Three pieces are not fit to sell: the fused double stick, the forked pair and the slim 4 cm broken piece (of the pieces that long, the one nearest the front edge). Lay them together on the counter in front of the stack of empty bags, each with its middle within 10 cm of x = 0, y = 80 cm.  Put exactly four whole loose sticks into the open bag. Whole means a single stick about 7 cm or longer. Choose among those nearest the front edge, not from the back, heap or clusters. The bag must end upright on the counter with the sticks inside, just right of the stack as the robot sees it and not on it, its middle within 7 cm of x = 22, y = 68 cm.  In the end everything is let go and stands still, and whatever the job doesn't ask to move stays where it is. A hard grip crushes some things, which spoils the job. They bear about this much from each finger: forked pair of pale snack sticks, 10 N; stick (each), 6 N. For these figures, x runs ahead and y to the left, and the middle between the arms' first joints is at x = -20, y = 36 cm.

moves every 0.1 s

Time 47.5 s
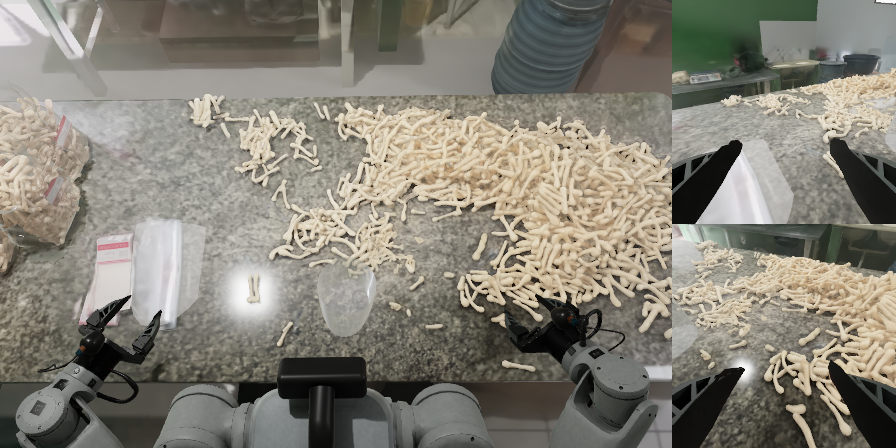C564 R592749321470560574593501537082e577749213 L392744319538526589592502460083e421757212

R502505497500498500500
R504510494499497500500
R506513492498497500500e503485487
R506513492498496500500e505480484
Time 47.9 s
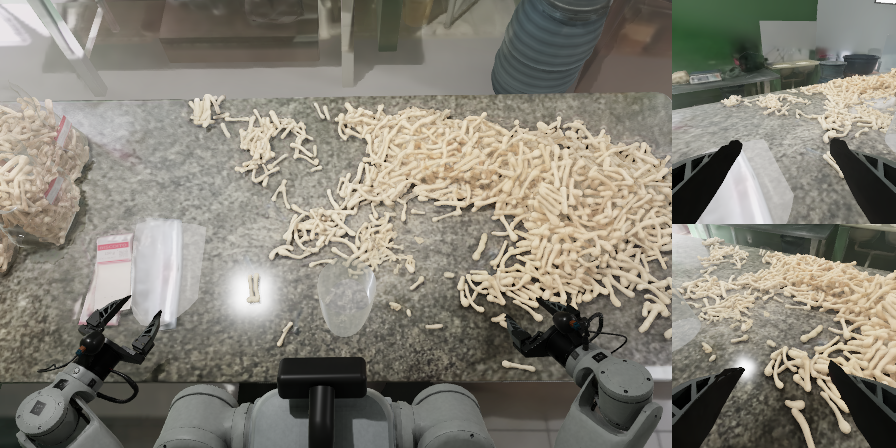C564 R594752319466560572591500542082e577746211 L392744319538526589592502460083e421757212

R504510494
R504509495499498500500
R504510494499497499500e504484489
R506513492498497500500e505478487
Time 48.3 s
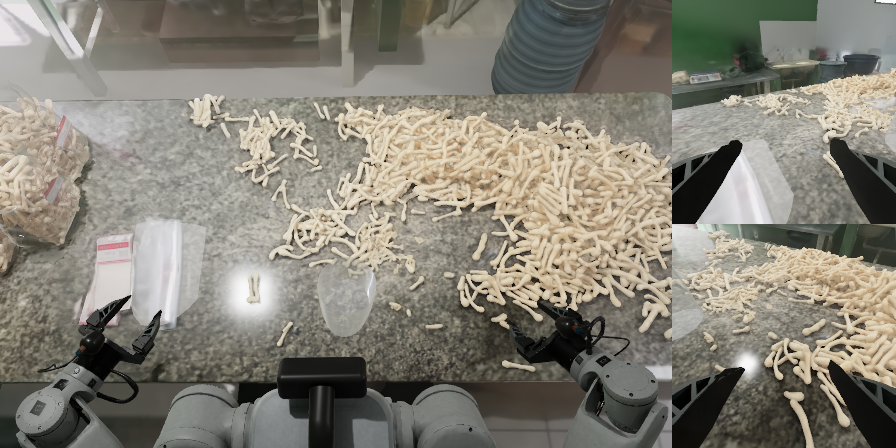C564 R595755316464561570589500546082e579741207 L392744319538526589592502460083e421757212

R506515490498496500500
R506514491498496500500
R505513492498496500500e506483493
R505511493499497499500e507479492
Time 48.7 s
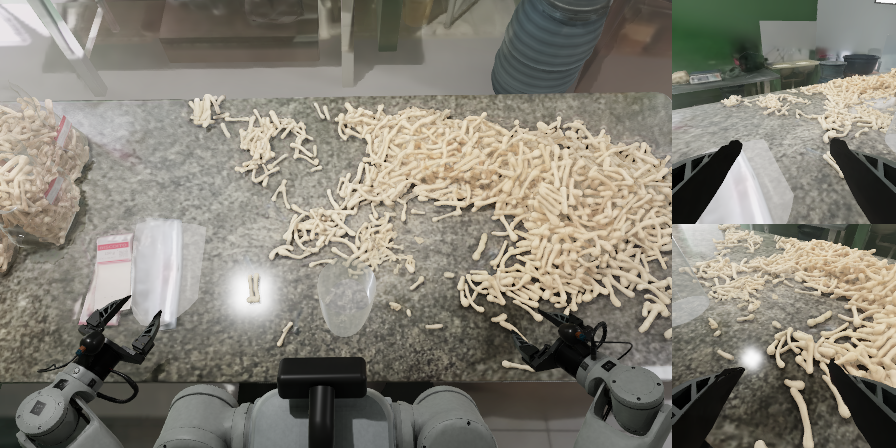C564 R598760313460563567586500551082e581736205 L392744319538526589592502460083e421757212

R506514491498497499460
R506513492498496500460
R506513492498496500466
R506513492498496500484e507482496
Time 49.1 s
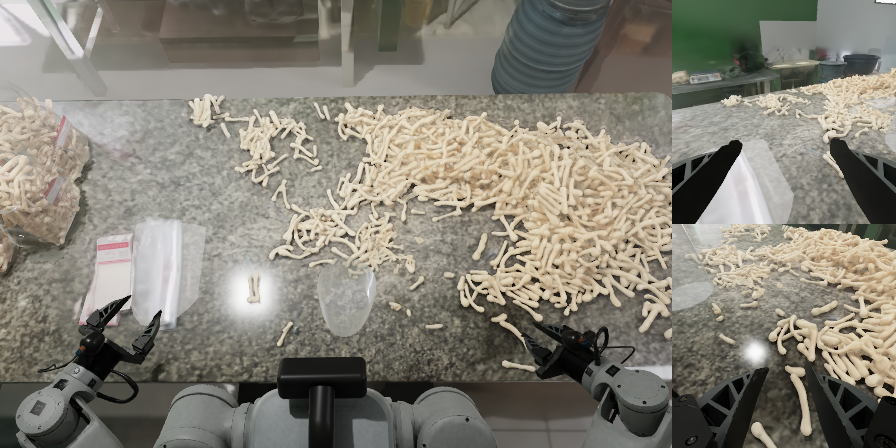C564 R600765310457564564583500556037e583732204 L392744319538526589592502460083e421757212

R505513492499497500494e508479496
R506514491498497499500
R505513491498496499500
R503508495499497500500
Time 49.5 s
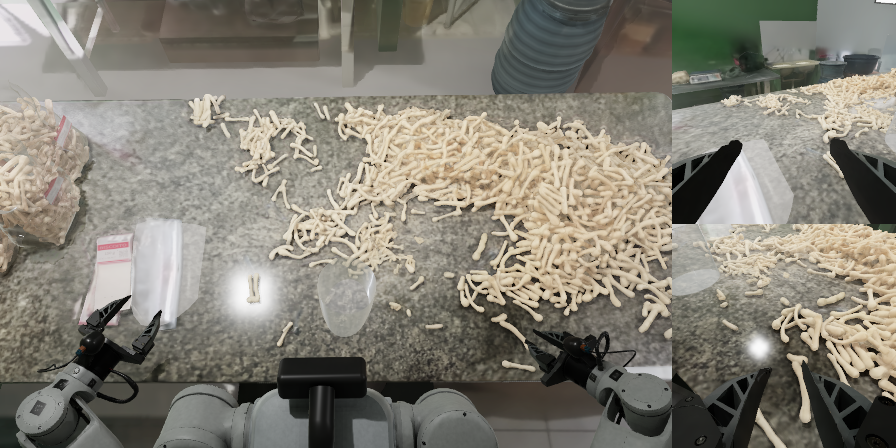C564 R602769307455565561580500560034e585726203 L392744319538526589592502460083e421757212

R504509495499498500500
R505511493499497500500e506489501
R505512492498496500500e507488501
R506513491498496499500
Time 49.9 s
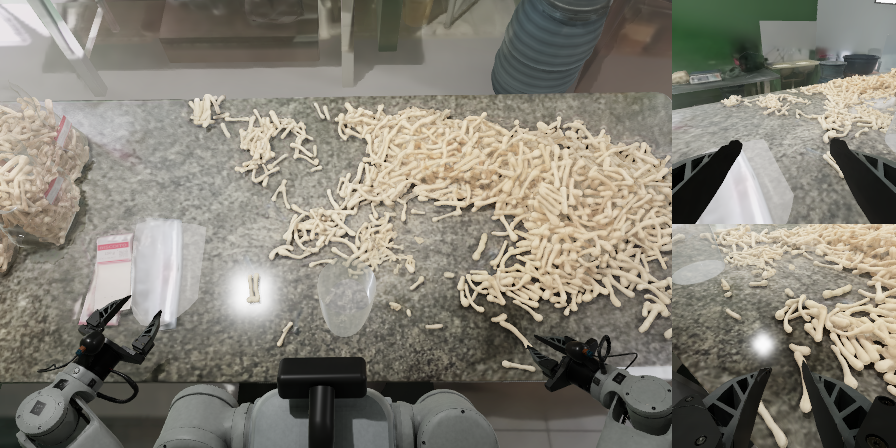C564 R604773305452566558577500564034e587724204 L392744319538526589592502460083e421757212

R505513492499496499500
R505513492498497500500
R505512493498497500500
R504508495
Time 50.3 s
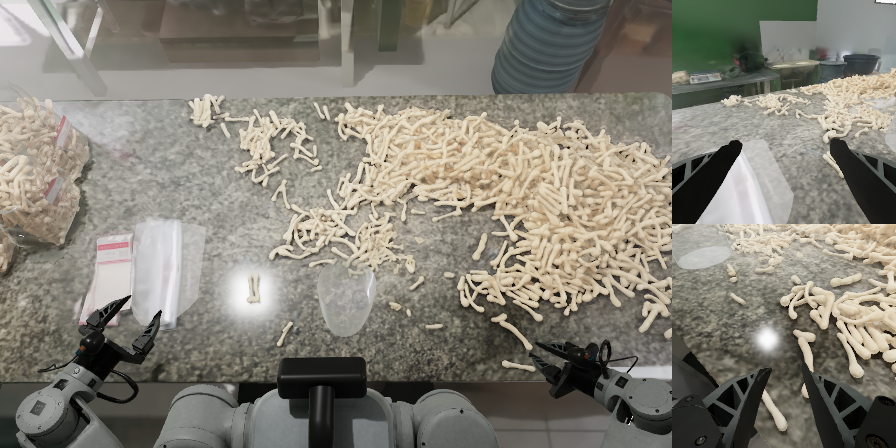C564 R606778302450568554574500567034e589723206 L392744319538526589592502460083e421757212

R504508495500497499500e505493502
R504509494500496499500e507492503
R505511492498497500500
R504510493499497500500
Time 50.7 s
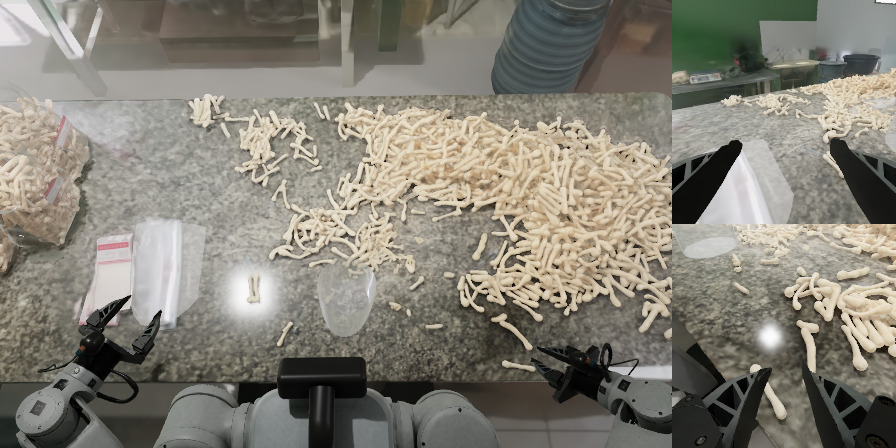C564 R608781300448568551570500571034e591722207 L392744319538526589592502460083e421757212

R504510494499497499500
R504509495
R503507496499498500500
R503506496
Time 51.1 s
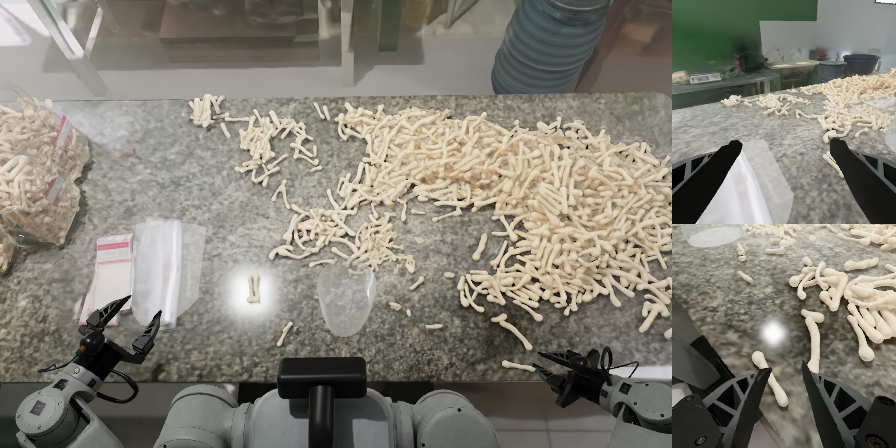C564 R609785298447569549568500573034e592721208 L392744319538526589592502460083e421757212

R503505497500498500500
R502505497e505494503
R501503499e504493502
R501504497499499500500
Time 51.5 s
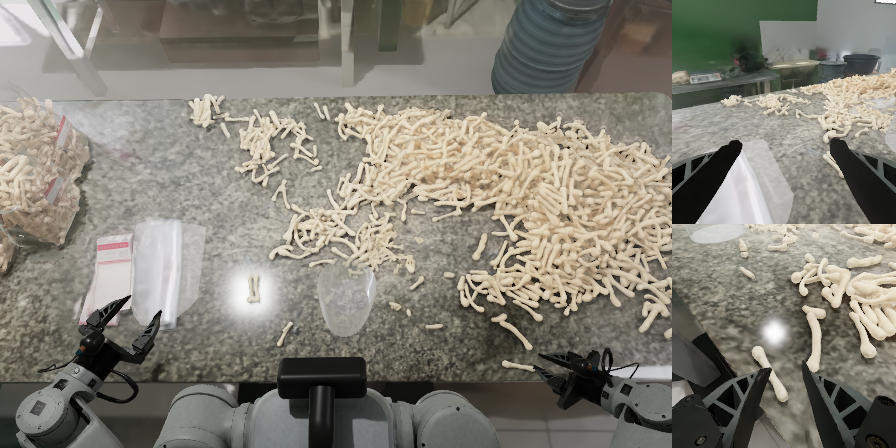C564 R610786297446569548567500575034e593720209 L392744319538526589592502460083e421757212

R502505497499498499500
R502505497
R501504497
R501503497500499500500
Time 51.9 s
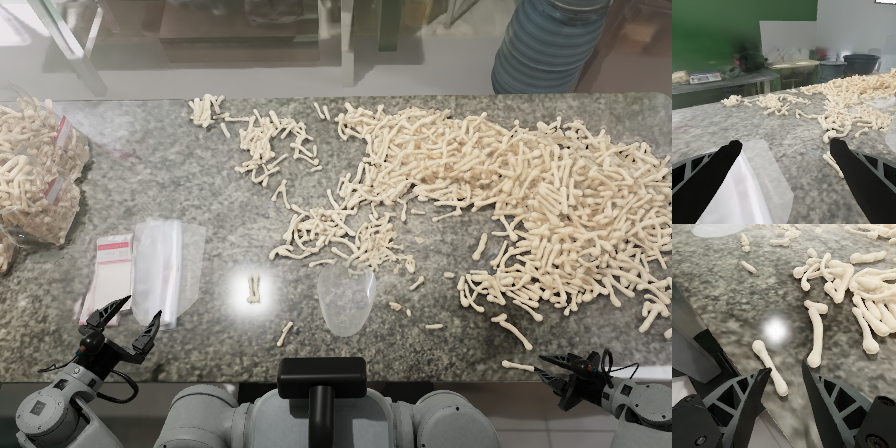C564 R611788296446570547565500576034e594720210 L392744319538526589592502460083e421757212

R501503498
R501503499500499500500
R501503499
R501502498499499500500
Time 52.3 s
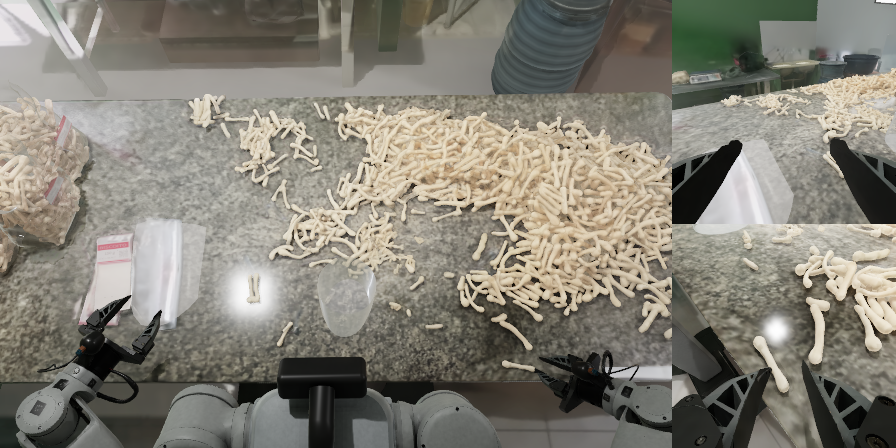C564 R611789295446570546565500576034e594720210 L392744319538526589592502460083e421757212

R501502498
R501503499
R501503498500499500500
R501502499
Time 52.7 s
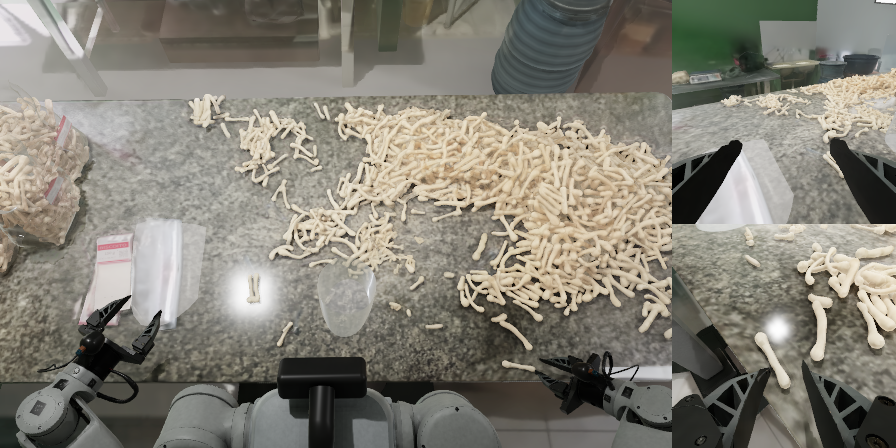C564 R611789295445570545564500577034e595720211 L392744319538526589592502460083e421757212

R501502499
R501503499500499500500e503496502
R501503499e504495503
R501502498
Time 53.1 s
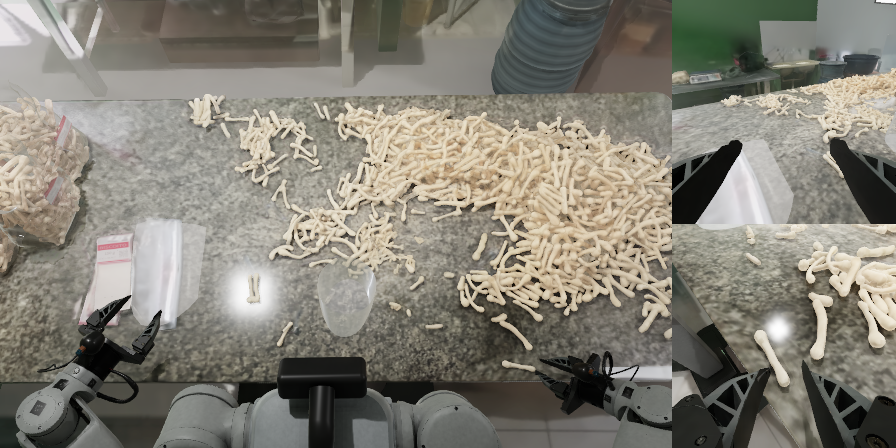C564 R612790295445570545563500578034e596719211 L392744319538526589592502460083e421757212

R500501498
hold
hold
hold
R499504500500495500487
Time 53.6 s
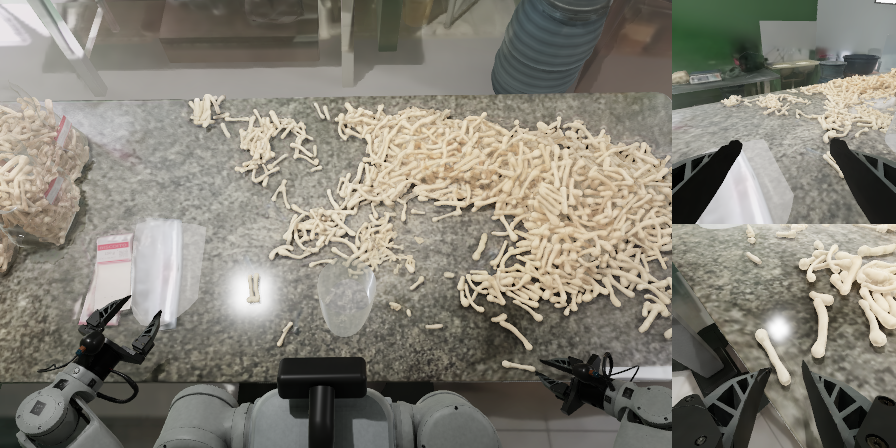C564 R612791294444571544562500579031e596719212 L392744319538526589592502460083e421757212

R499507500500491500487
R499508501500492500493
R499506500500494500500
R499505500499495500500
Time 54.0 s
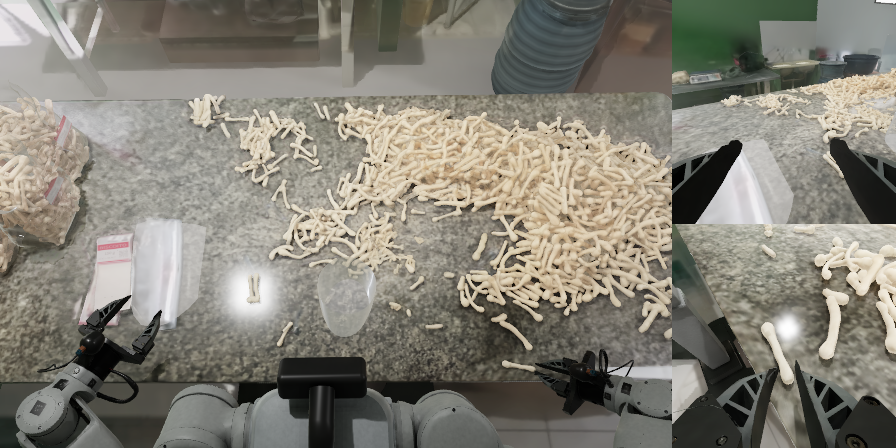C564 R611793294440571538553500585021e599719216 L392744319538526589592502460083e421757212

R500505501500497500500e506494508
R500505500500497500500e506494506
R500507497
R500505499499498500500
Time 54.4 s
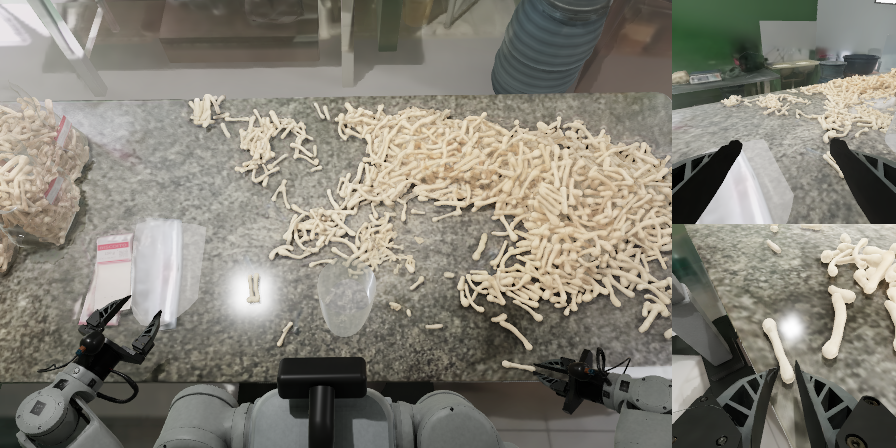C564 R611795294439571535550500587021e601718219 L392744319538526589592502460083e421757212

R500504500
R500503501500498500500
R500503500
R500502501
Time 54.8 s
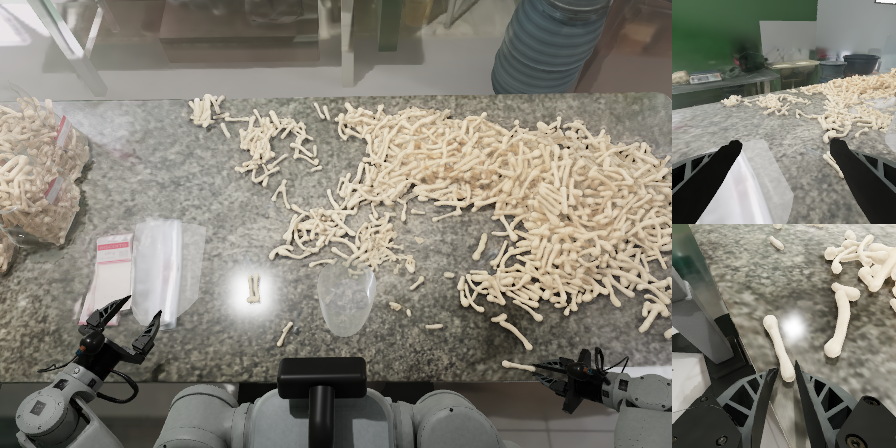C564 R611797294438571534548500588021e602718220 L392744319538526589592502460083e421757212

R500502501
R500502501
R500503501e502496503
R501503501e503496503
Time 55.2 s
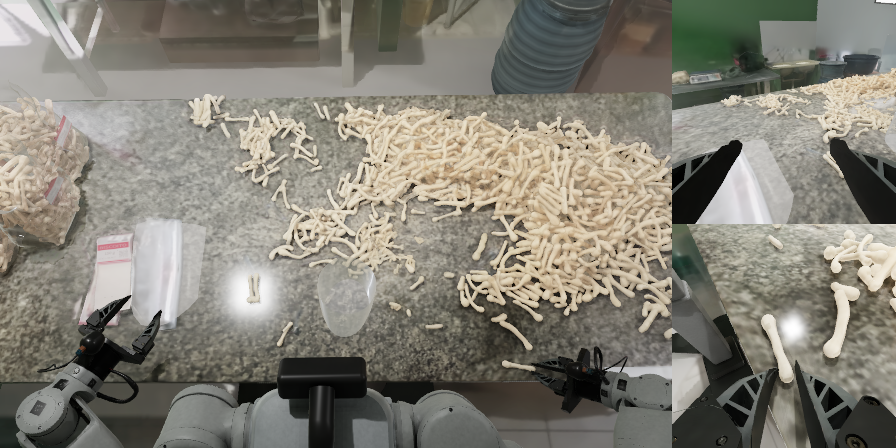C564 R611797294438571534548500588021e602718220 L392744319538526589592502460083e421757212

R501504498
R500503499
R500503500
R500503501
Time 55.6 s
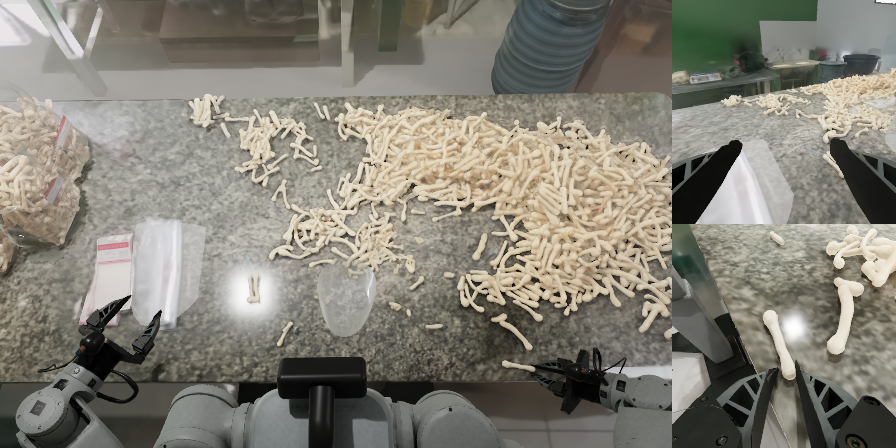C564 R611799294438571534548500588021e602717221 L392744319538526589592502460083e421757212

R500503501
hold
R501500501500499499490
R501500501500499499490
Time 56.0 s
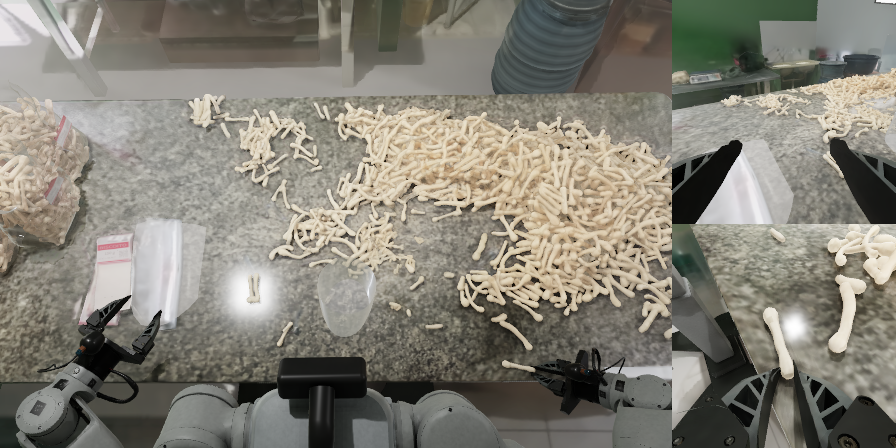C564 R611799294438571533548500588015e602717221 L392744319538526589592502460083e421757212

R501499501501500500494
R500500501
hold
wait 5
R500487500500502500500
